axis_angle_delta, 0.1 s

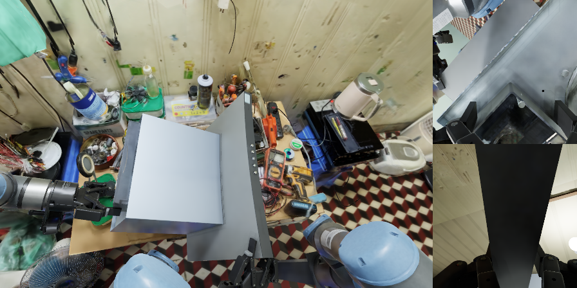R 138 -6 391, 86 -32 39, 14 89 42, 44. L 311 345 326, -14 -89 -43, 75 18 -63, 87. Camera 122 165 979, 46 -16 -87, -17 -98 9

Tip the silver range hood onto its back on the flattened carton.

right position: 0.0 -0.1 0.0; gripper: 5.4
left position: 0.0 0.0 0.0; rotation: -0.35 0.43 0.83 0.1; gripper: 8.7
